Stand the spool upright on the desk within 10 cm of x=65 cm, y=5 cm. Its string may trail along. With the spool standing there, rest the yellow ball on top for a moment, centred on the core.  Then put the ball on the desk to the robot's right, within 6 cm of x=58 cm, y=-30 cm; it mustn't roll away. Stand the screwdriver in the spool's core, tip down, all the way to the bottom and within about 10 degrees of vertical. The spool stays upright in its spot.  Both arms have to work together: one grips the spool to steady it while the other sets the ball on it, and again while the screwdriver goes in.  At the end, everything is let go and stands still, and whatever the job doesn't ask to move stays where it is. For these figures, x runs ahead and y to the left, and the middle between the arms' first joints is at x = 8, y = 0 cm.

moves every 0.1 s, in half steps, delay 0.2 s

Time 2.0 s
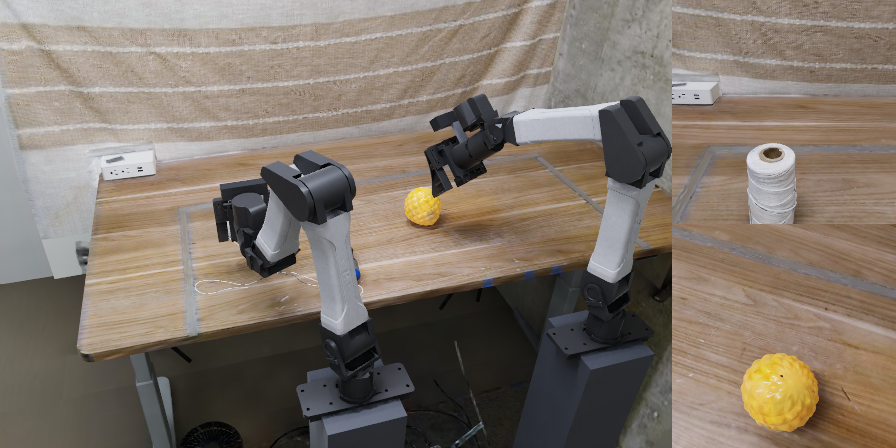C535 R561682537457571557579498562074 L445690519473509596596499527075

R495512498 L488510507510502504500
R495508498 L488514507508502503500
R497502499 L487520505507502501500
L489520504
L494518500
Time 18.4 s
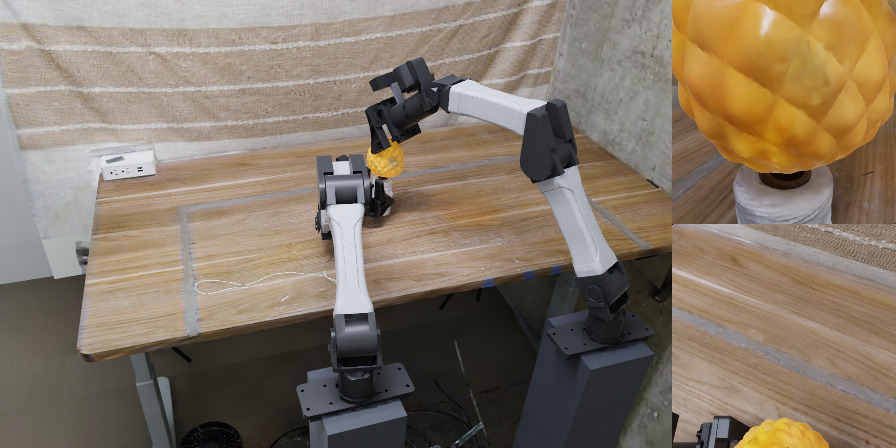C535 R525668563447562558573499568065 L530702563574501567567501426047

L499504498
L502504499
L500504500
L499504498
R500498500503500501514 L499504498
R500496500503500501510
R502496499502500499509 L500504500
R502492499 L500504500
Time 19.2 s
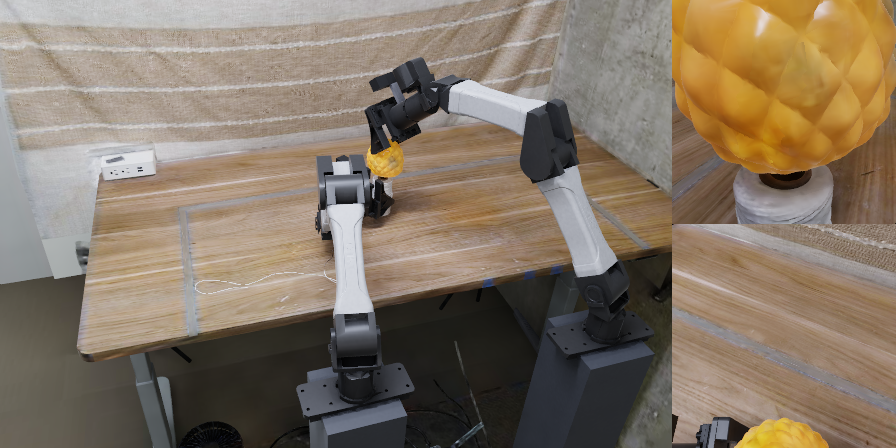C535 R525669563447562558573499568075 L530702563574501567567501426047

R504492499 L500504500
R504492499 L500504500
R504488499501502502500 L500504500
R504484499
R502484499501500502500
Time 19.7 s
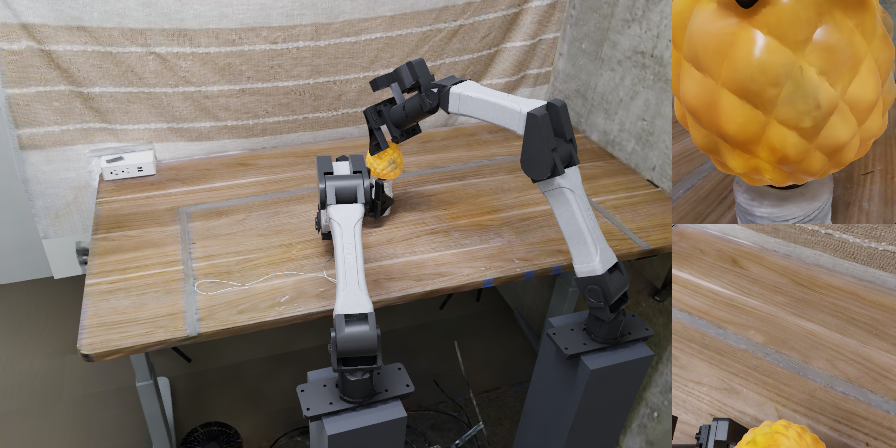C535 R525668563447561558573499568074 L530702563574501567567501426047

R502482499501500502500
R499486498
R499488498
R499488498
R502488499
R502488499
R502488499
R499492498
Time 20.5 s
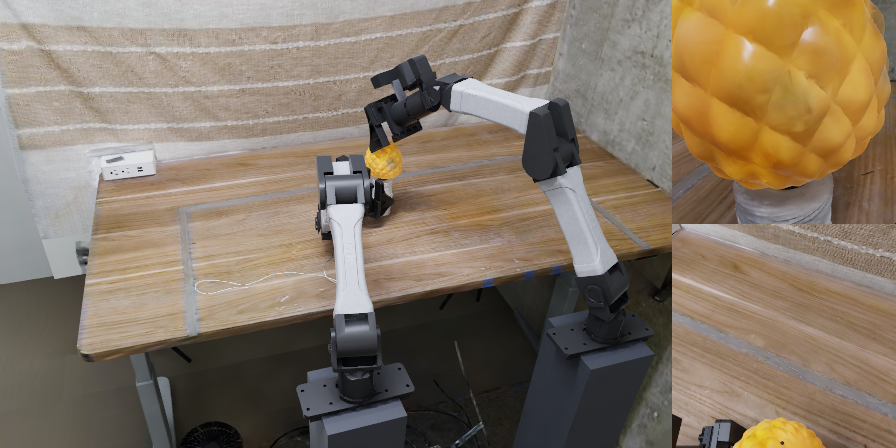C535 R525666563446560559573499568074 L530702563574501567567501426047

hold
R501502497
R504504499
hold
hold
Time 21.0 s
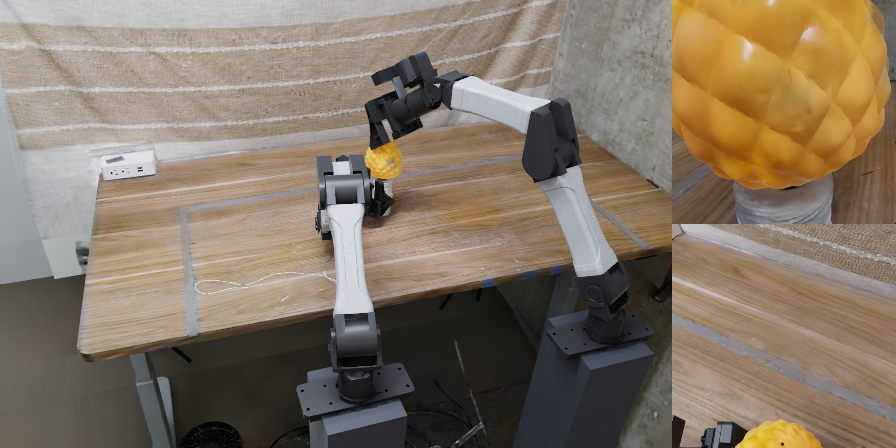C535 R525664563446560559573499568074 L530702563574501567567501426047

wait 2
R498506501
R496512501
R494516502
R494522502499500498500
R494526502
R493530505497500497500
R493534505
R491538506
R491538506
R491538506
R491538506
R491538506
R493538505
R493538503496500495500
R496536501494500496500
R497522499
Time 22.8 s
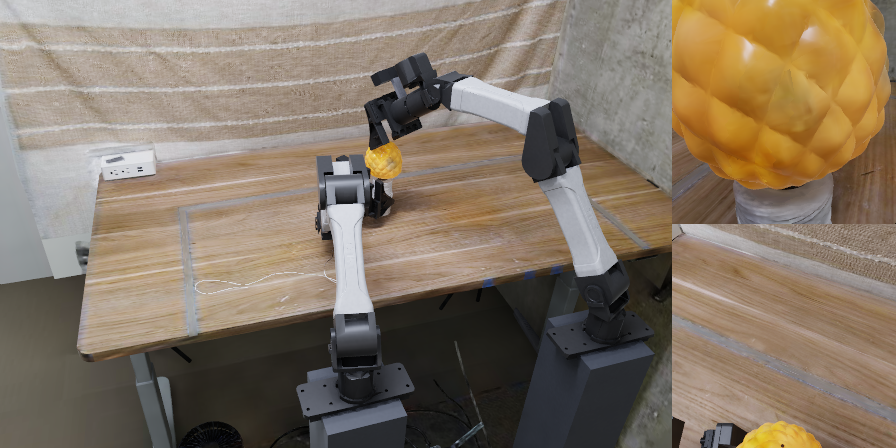C535 R525666564446560559573499568074 L530702563574501567567501426047

R499506498
hold
hold
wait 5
R501500497499500498478
R502498499499500498478
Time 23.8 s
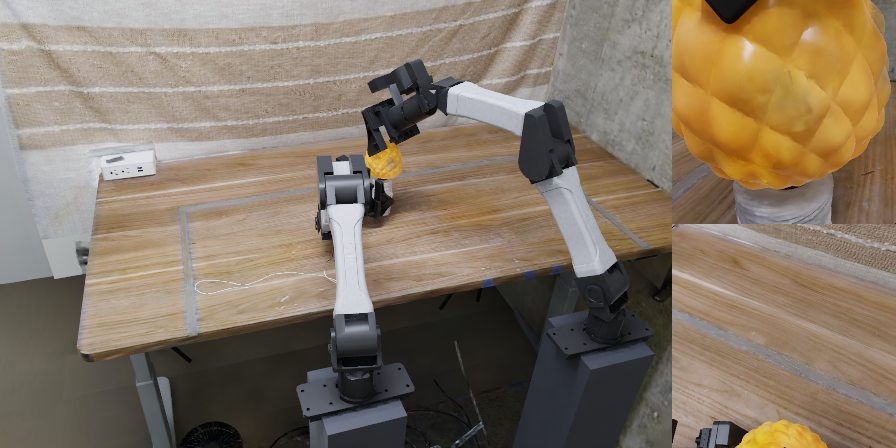C535 R524669564446562558573499569074 L530702563574501567567501426047

R500496500500500500487
R500496500500500500488
R500496500500500500488
R500496500500500500488
hold
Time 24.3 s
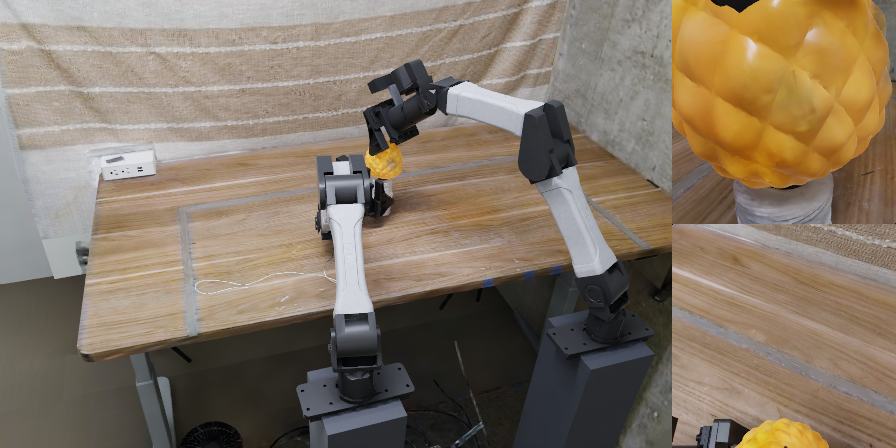C535 R524669563447562557573499569065 L530702563574501567567501426047

hold
hold
hold
R503472501
R504448500
R535446506501504502490
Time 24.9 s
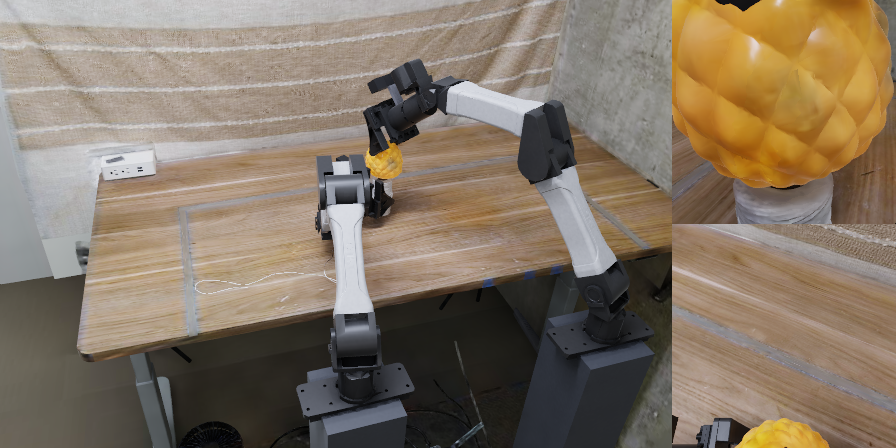C535 R524669563447563557573499569064 L530702563574501567567501426047

R564456509503510501490
R573478505499510498490
R591474513502514499490
R594458519507514506490
R586450515512512508490
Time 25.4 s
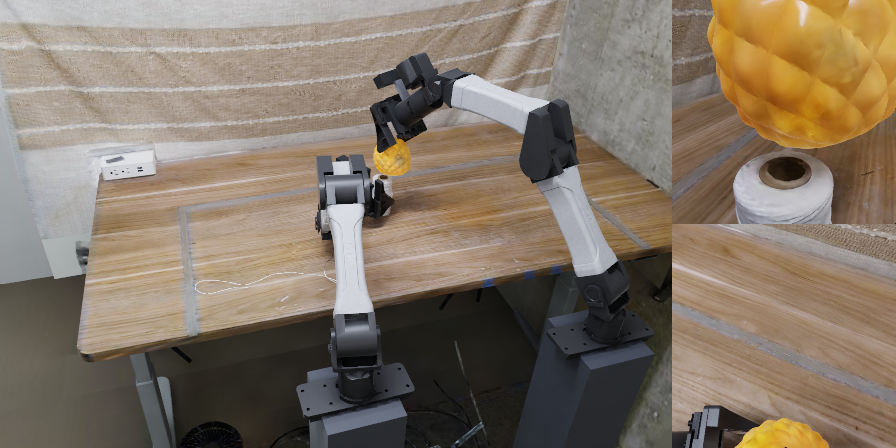C535 R532669564452567556576499565064 L530702563574501567567501426047

R582448521515514511490
R577452525518514512490
R575462526517514510490
R578472527517516510490
R580476528517518510490
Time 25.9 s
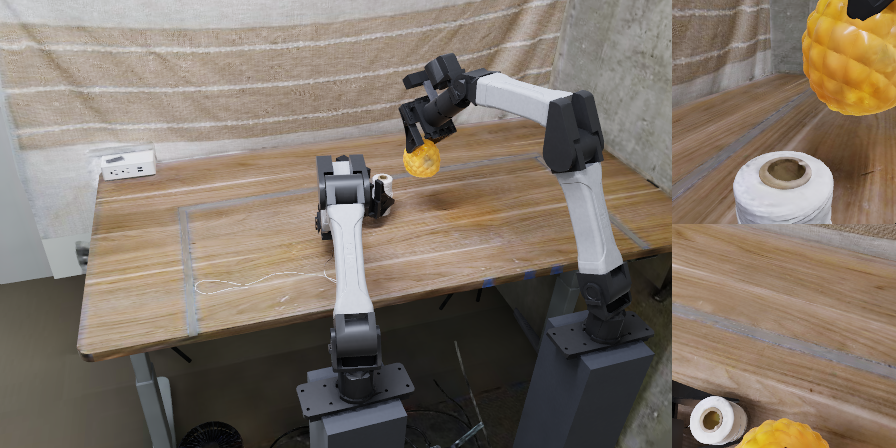C535 R551670565459569560582499557064 L530702563574501567567501426047

R582478528519520510490
R583476529519522510490
R583476529521522509490
R584476531521524509490
R585478530520524507490
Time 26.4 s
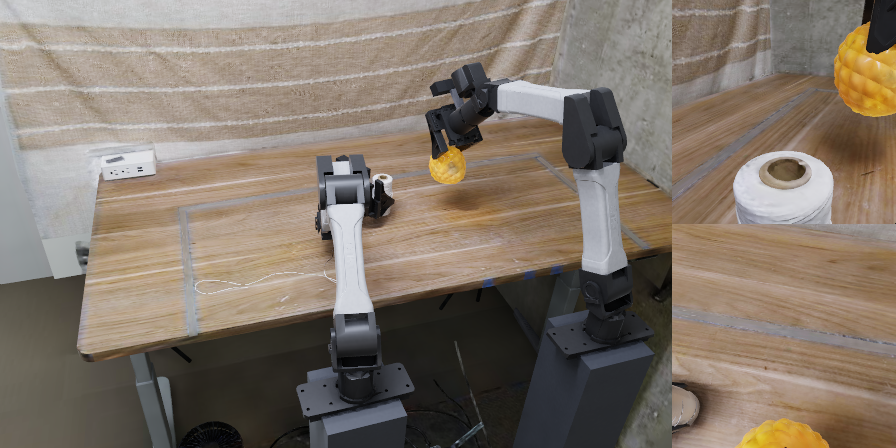C535 R567676568467570564589499547064 L530702563574501567567501426047

R587478530520524507490
R587480530520524507490
R587482528520524507490
R587484530519526505490
R587486528519526505490
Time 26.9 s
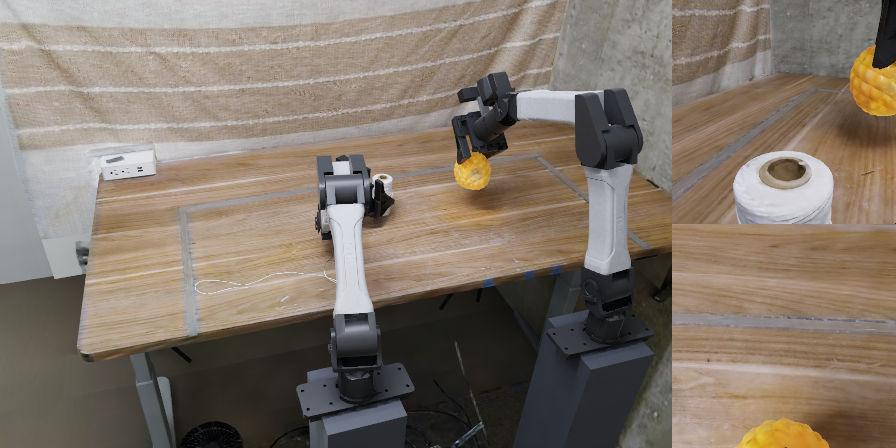C535 R585682571477569568594499533064 L530702563574501567567501426047

R575490526519520505490
R565494523519514505490
R540482520519508505490
R527484519519502505490
R519486520519500505490
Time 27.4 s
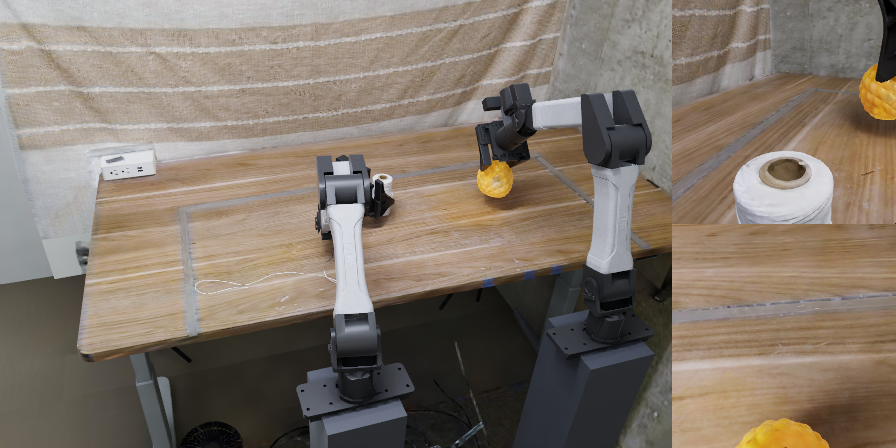C535 R599689573486570571598499520064 L530702563574501567567501426047

R517492517519500503490
R519496514516498502490
R514496514516498502490
R510490513513498501490
R507492512513498501490
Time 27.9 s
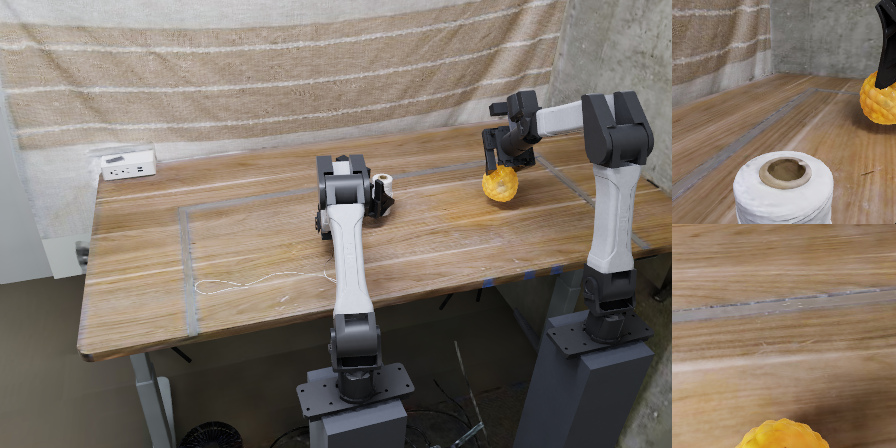C535 R602692574486567573598499519064 L530702563574501567567501426047

R507496512513498501490
R508500510512498502490
R507506508509498501490
R508508510509498501490
R506508510509498501490
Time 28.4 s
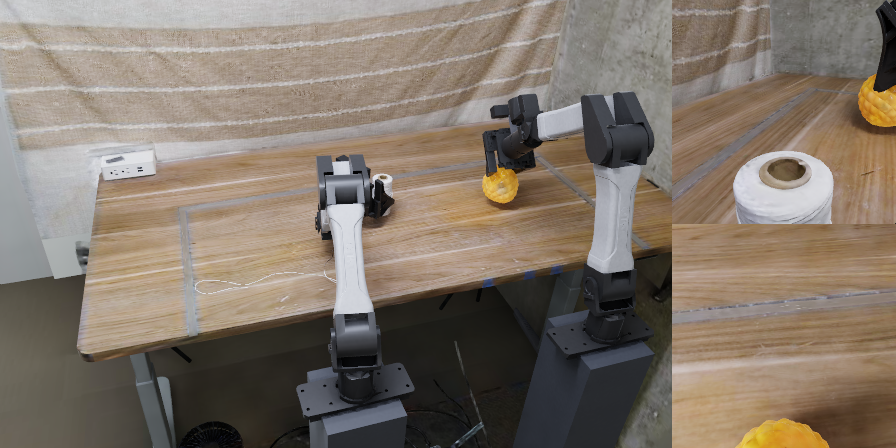C535 R602693574486566574598499519064 L530702563574501567567501426047

R507508508509498501490
R507504506507498501490
R507500508509498501490
R507498508506498500490
R509500505506498500490
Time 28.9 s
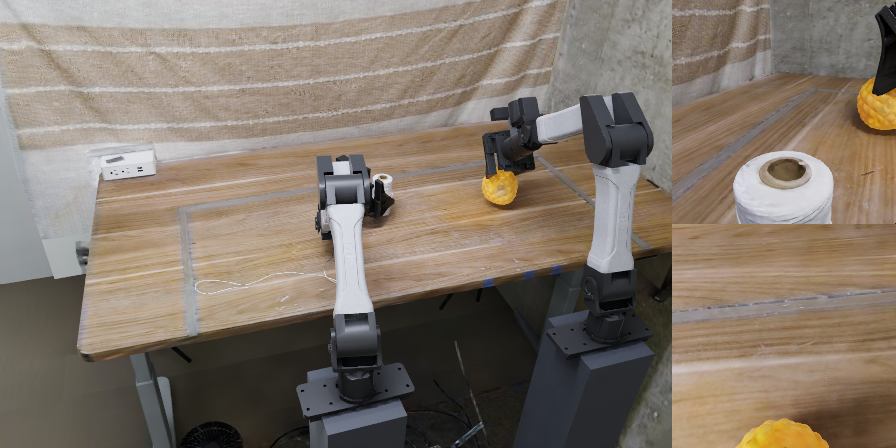C535 R602694575486565575598499520064 L530702563574501567567501426047

R508498503
R505498502
R504498500
R506498498
R506498498
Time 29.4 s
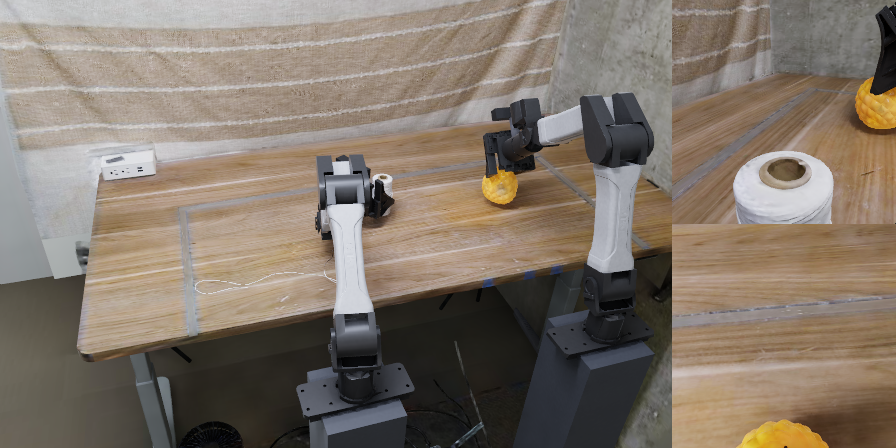C535 R602694576484563576598500521063 L530702563574501567567501426047

R503500497
R503500497
R503500497
R503500497
R503500497
R503500497
R503500497
R503500497
R503500497
R503500497
R503500497
R503500497
R503500497
R503500497
hold
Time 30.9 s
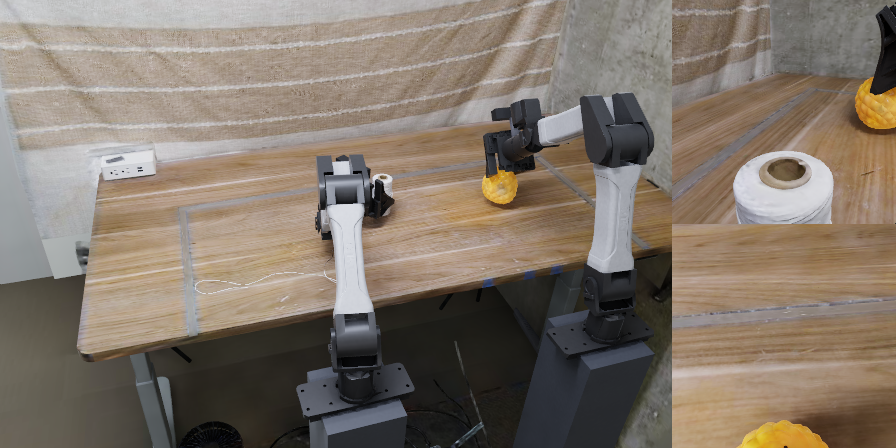C535 R602694576484563576598499521063 L530702563574501567567501426047

hold
hold
R500496500
R500492500503500501490
R498492501
R496494501
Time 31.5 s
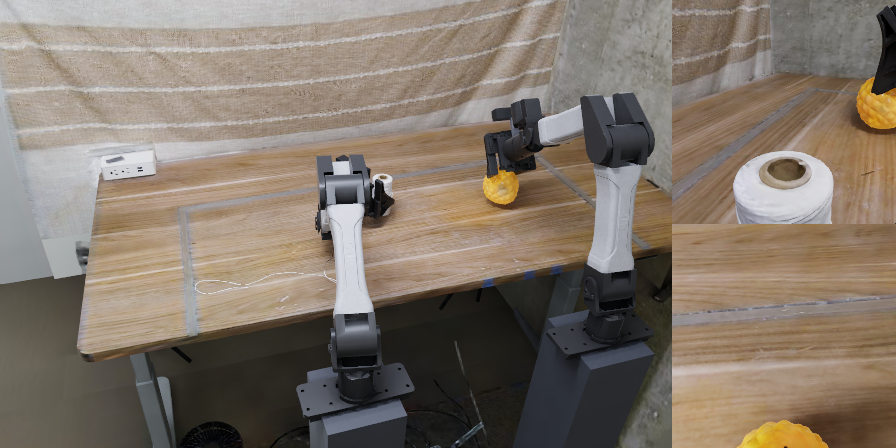C535 R603694575485563576598498521063 L530702563574501567567501426047

R493492505503500503514
R493492505503500503512
R493492505503498503510
R491492506
R491492506
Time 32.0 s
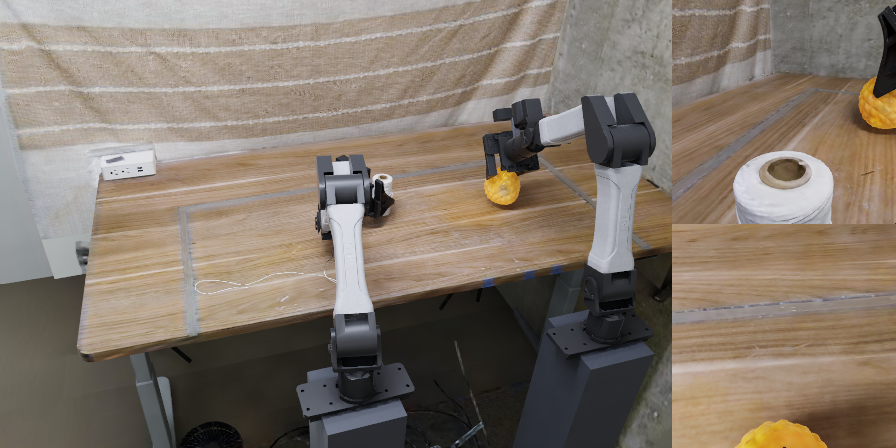C535 R604694575486564576598498520075 L530702563574501567567501426047

R491492506
R493484505505498502500
R493478505506498504500
R493468505508498503500
R493462505510498503500
R495456504512498504500
R494450502512500504500
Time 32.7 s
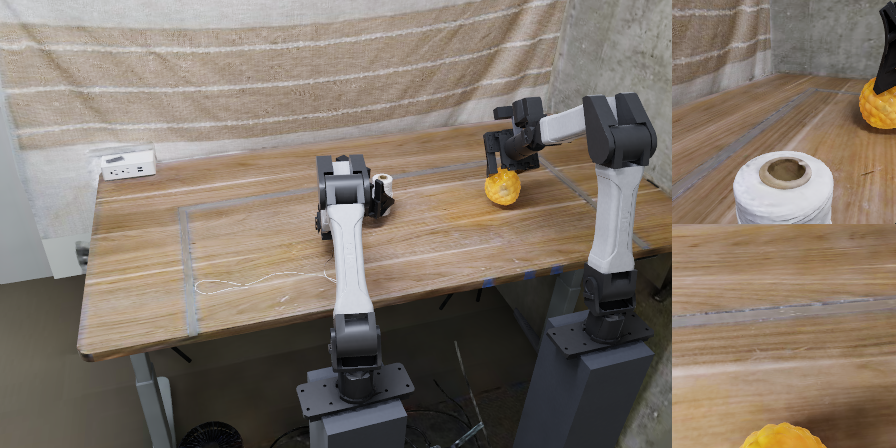C535 R603691575486562577598498520074 L530702563574501567567501426047

R494448502512500504500
R495446504512498504500
R495462504510498503500
R495478504505498502500
R495490504
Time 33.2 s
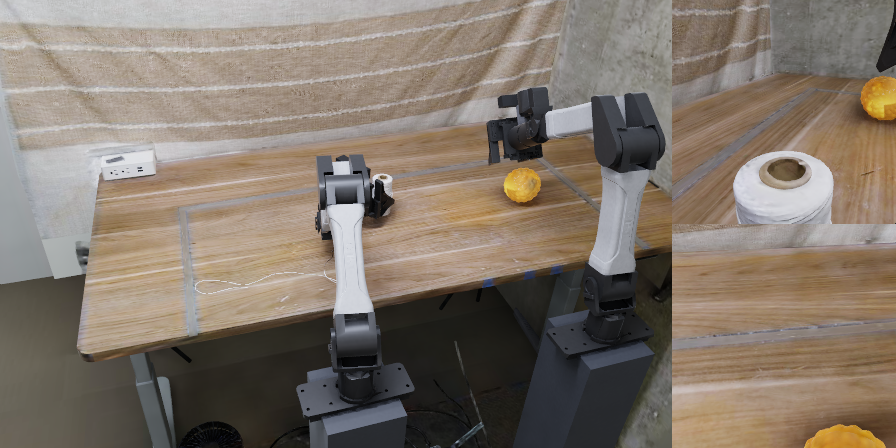C535 R603682575485556582598498520074 L530702563574501567567501426047

R495496504
R495496504
R495496504
R495496504
R497496503
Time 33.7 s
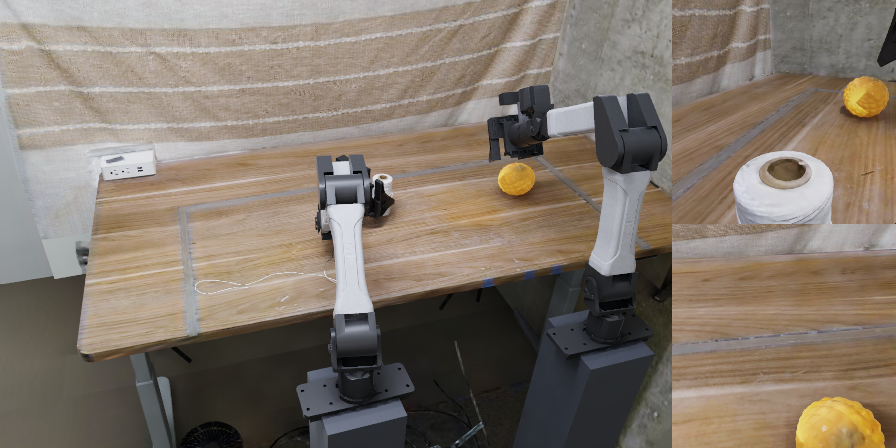C535 R603682575484555582598498520074 L530702563574501567567501426047

R497496503
R498496505
R500496504
R500496504
R500496504
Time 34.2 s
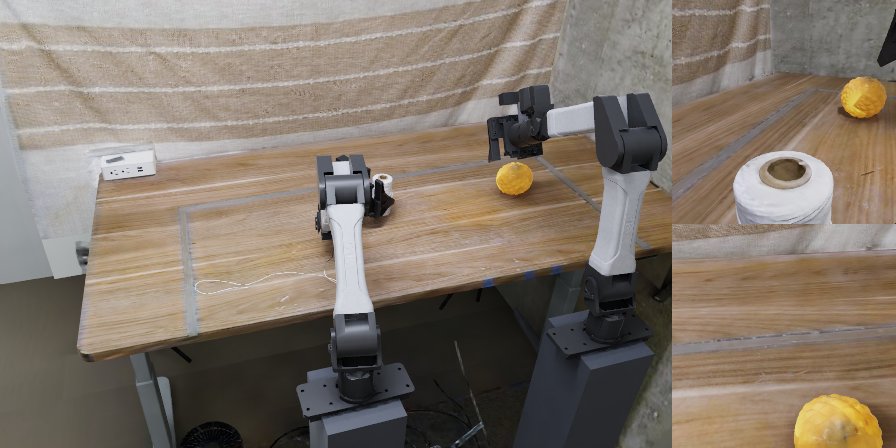C535 R603682575484555582598498521074 L530702563574501567567501426047

R500496504
R500496504
R500496504
R499498503
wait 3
R501504502493514503500
R501506502486526508500
R501510502478538511500
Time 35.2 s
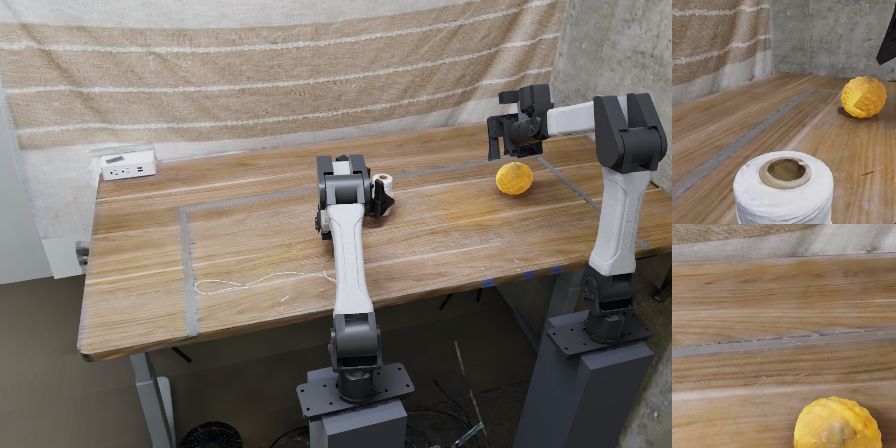C535 R603680575484554582598499520074 L530702563574501567567501426047

R502526495470544510500
R502544484461546511500
R504552477459548510500
R509554473460552507500
R510552470465554503500
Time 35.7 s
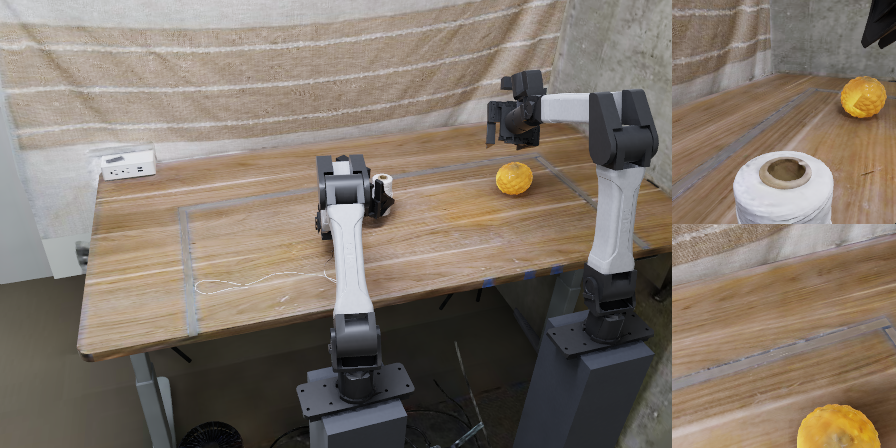C535 R602676580497560580600509497074 L530702563574501567567501426047

R508548471468554500500
R510546472470554499500
R511542474473556496500
R515542473474558495500
R514542471479558491500
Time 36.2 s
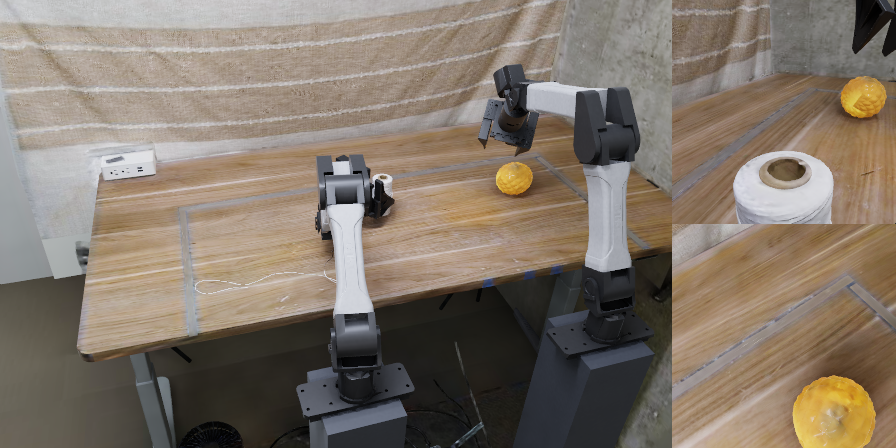C535 R602679580517570570593511466074 L530702563574501567567501426047

R514542471482558488500
R514540471483558485500
R515536473486558482500
R517534472492556480500
R520532468497554475500
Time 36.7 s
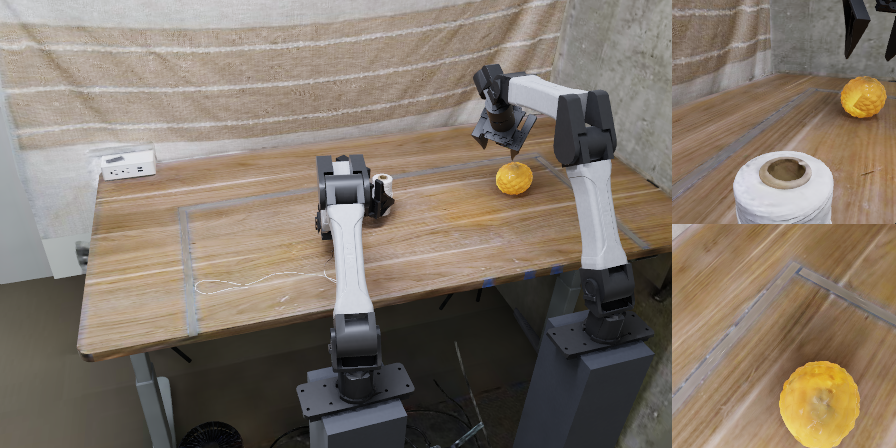C535 R602681581540572557577507437074 L530702563574501567567501426047

R520530468500552472500
R519528473503550469500
R520524475500536474500
R520522470496524480500
R522516470491512484500
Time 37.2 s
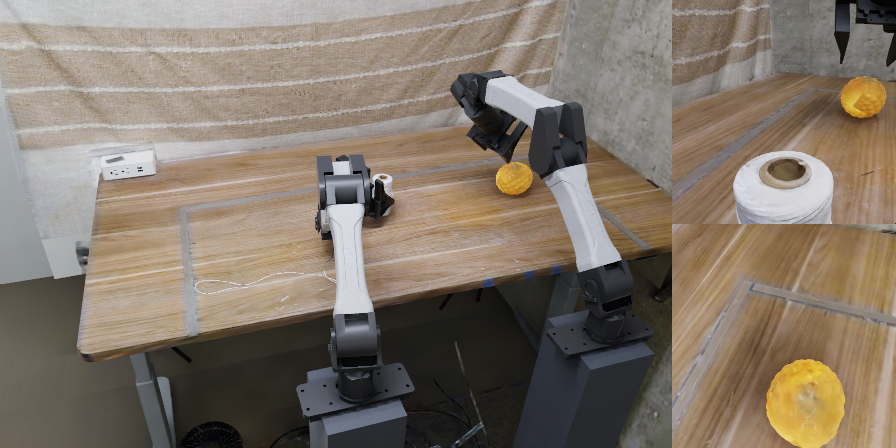C535 R601684582561564546557505418074 L530702563574501567567501426047

R516510481493508488500
R512512487494504491500
R508514488494502491500
R508518488493502492500
R504516490493500494500
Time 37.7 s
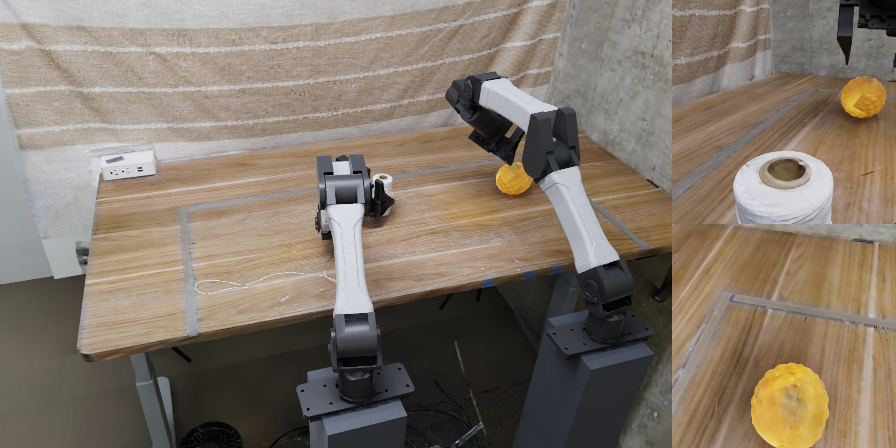C535 R604684579567561543552502415074 L530702563574501567567501426047

R501512493
R499508496
R497504499
R496502501
R496500501
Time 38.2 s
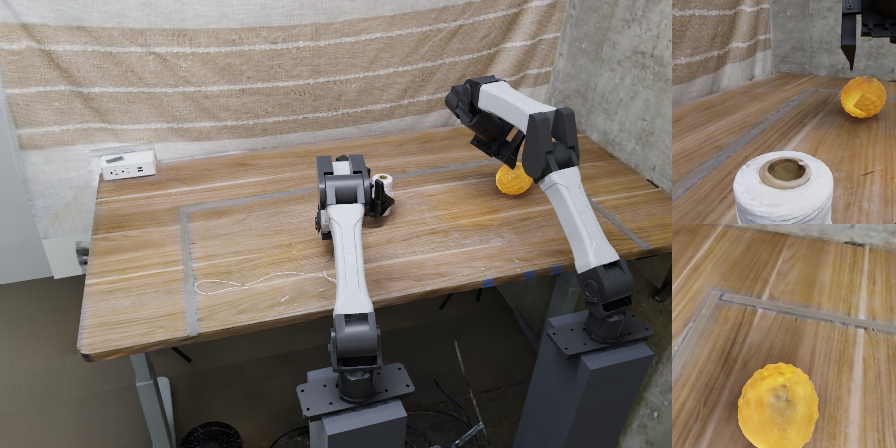C535 R605685578569561540552498414074 L530702563574501567567501426047

R496500501
R497498503
R497498503
R499498503
hold
hold
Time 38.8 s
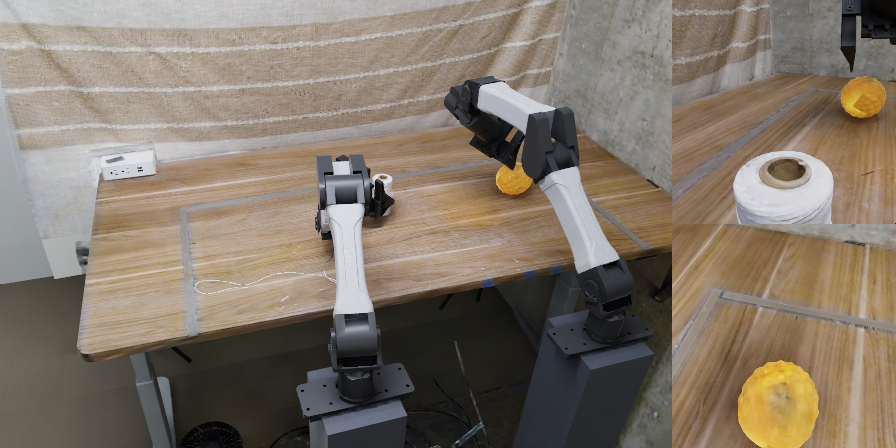C535 R604686578568561540552498415074 L530702563574501567567501426047

hold
hold
R523500514
R546504529
R561510538
R574510544
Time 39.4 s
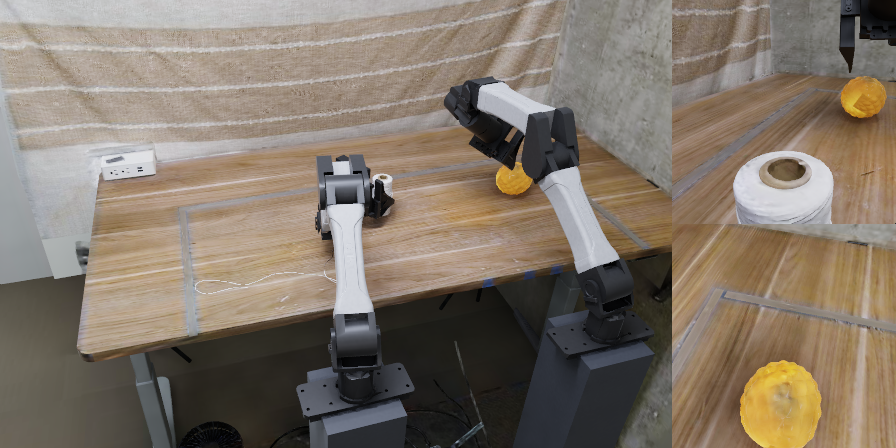C535 R605686579568560541553498415074 L530702563574501567567501426047

R555506534
R527512526
R506524515
R495534509500496504500
R494528507502498506500
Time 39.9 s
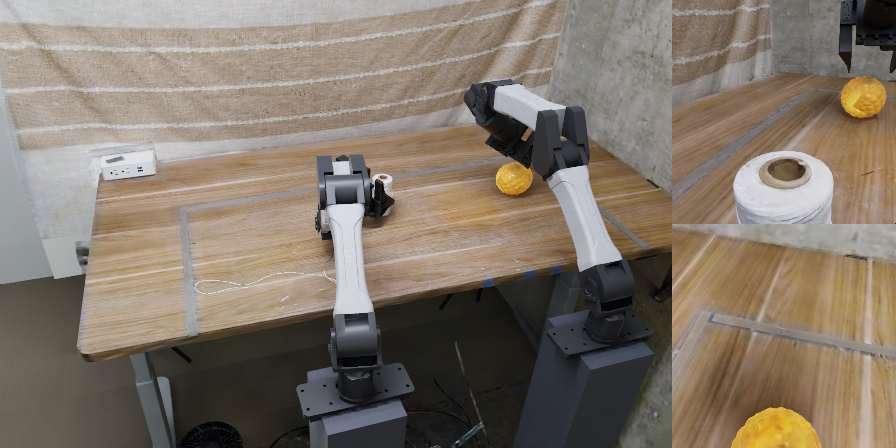C535 R617690584570560539551497414074 L530702563574501567567501426047

R494512511505498507500
R495506509507498506500
R496504506505498507500
R499506503
R501504497
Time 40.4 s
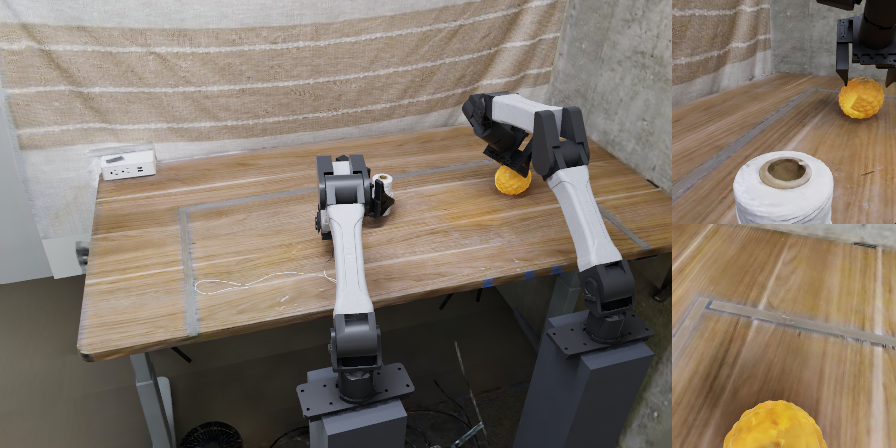C535 R616697586569559541552498414074 L530702563574501567567501426047

R501506493
R503508490494498502500
R504504488493498503500
R503502486493498503500
R503500486493498503500
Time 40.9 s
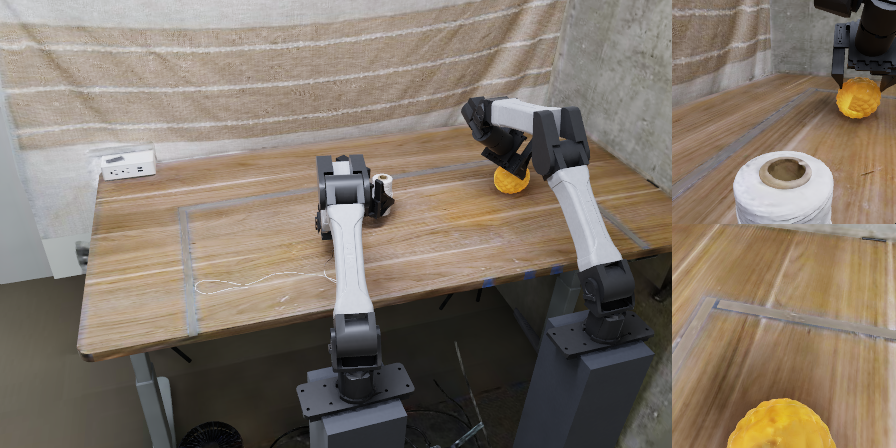C535 R615698587569559542552501414074 L530702563574501567567501426047

R502502484493498503500
R502500484492498501500
R502500484492498501500
R502500484490498502500
R502500484492498501500
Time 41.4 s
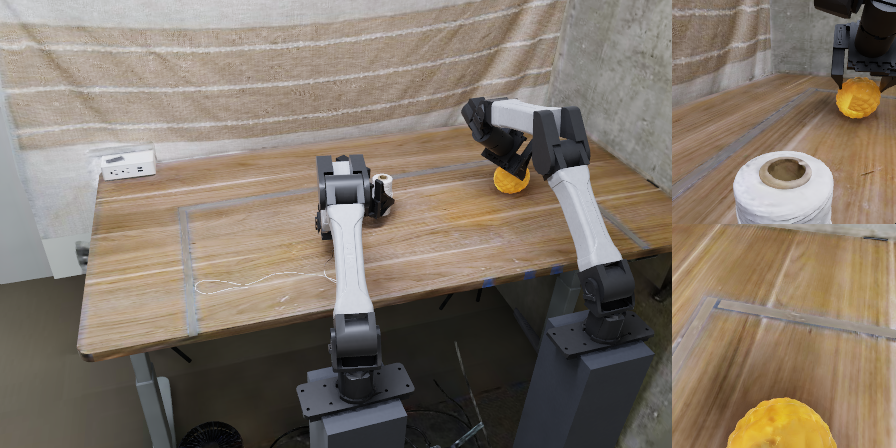C535 R615699587569559543552502415074 L530702563574501567567501426047

R503500486492500501500
R504500490494500500500
R504502494
R503502497
R504502499
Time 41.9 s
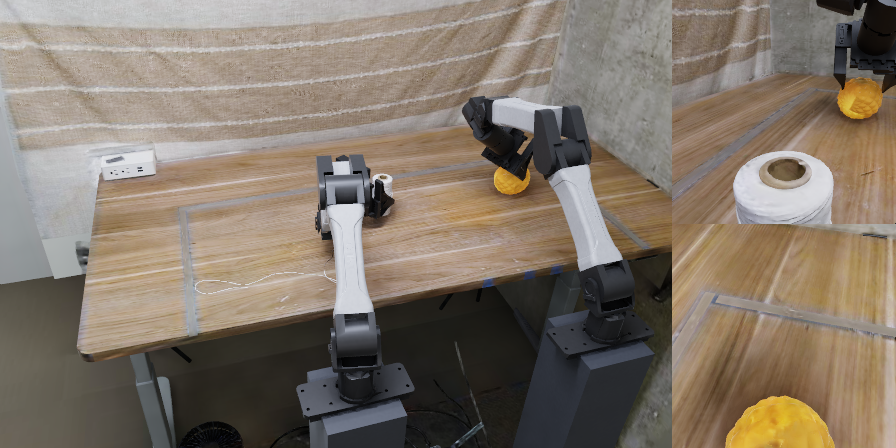C535 R615698586568561542553500415074 L530702563574501567567501426047

hold
R504504500
R503506501
R503506501
R503506501
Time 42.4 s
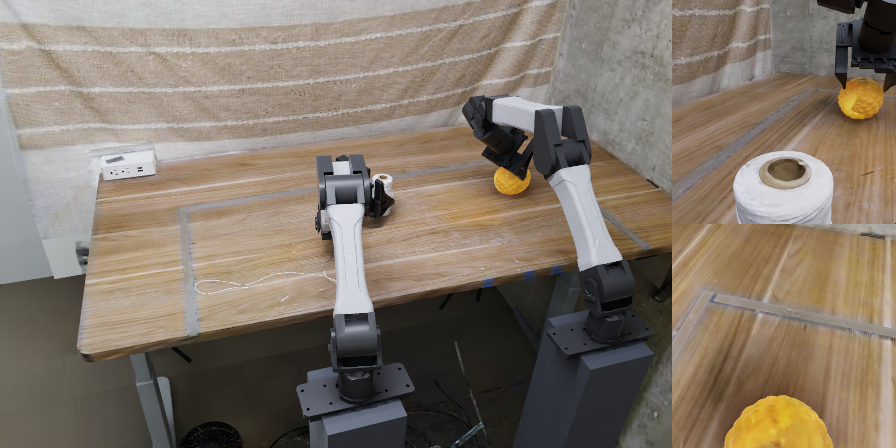C535 R616698585568561541552499415074 L530702563574501567567501426047

R503506501
R503506501
R501506502
R501506502
R500504500
R498504501
R498504501
R498504501500500500478
R498504501500500500478
R499506498497500499488
R501506497497500499489
R501504497499500498489
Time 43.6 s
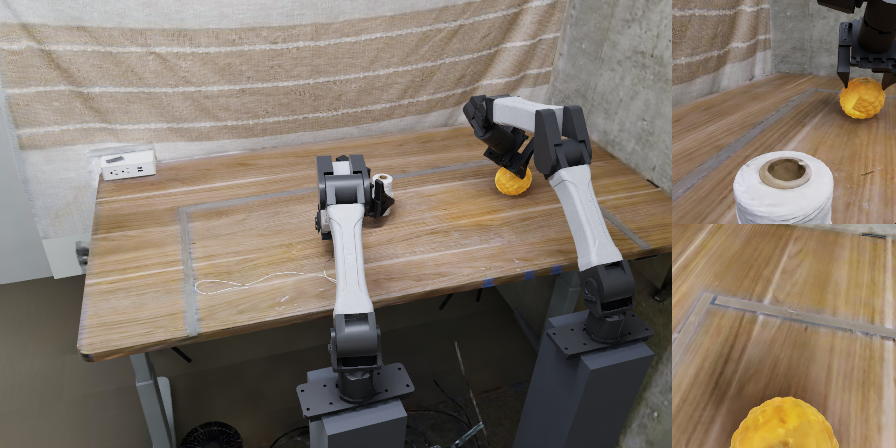C535 R615698586568561542552500415064 L530702563574501567567501426047

R499504498499500498489
R499504498
R501504497
R499504498
R499504498
R499504498
R499504498
R499504498
R499504498
R502504499
R502504499
R500504500
R502504499
R500504500
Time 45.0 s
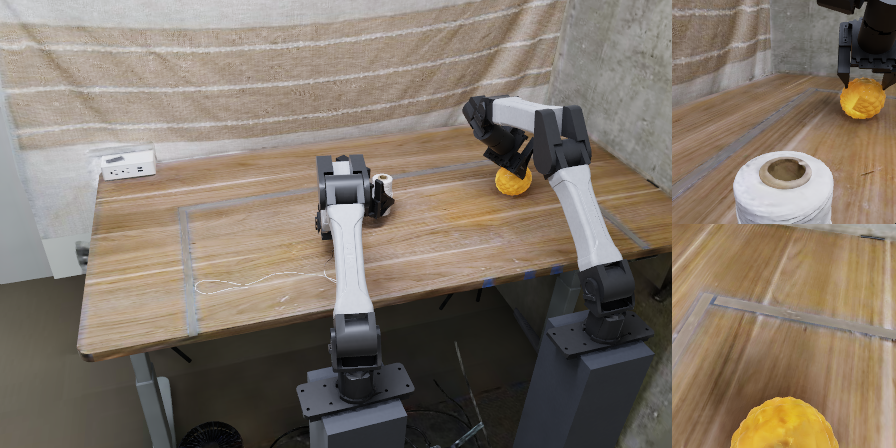C535 R615698586568560542552500415064 L530702563574501567567501426047

R501504497
R500504500498500501514
R500504500498500501511
R500504500498500501509
hold
hold
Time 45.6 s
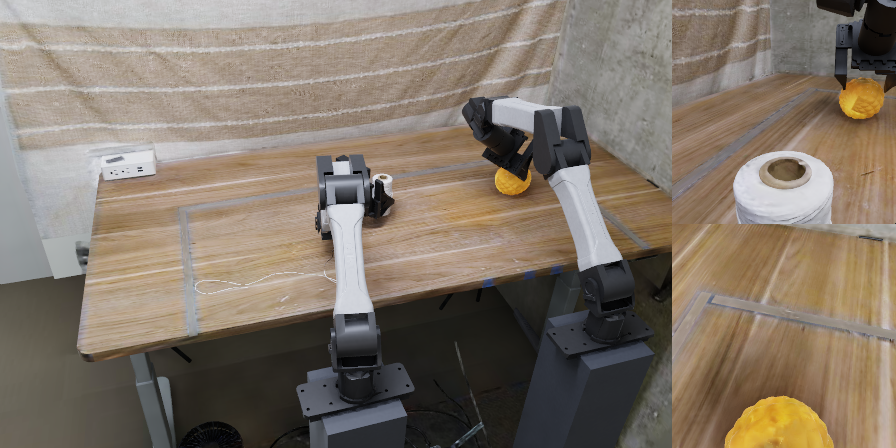C535 R616698585569560541552499415075 L530702563574501567567501426047

hold
hold
R500500500
R500504500
hold
hold
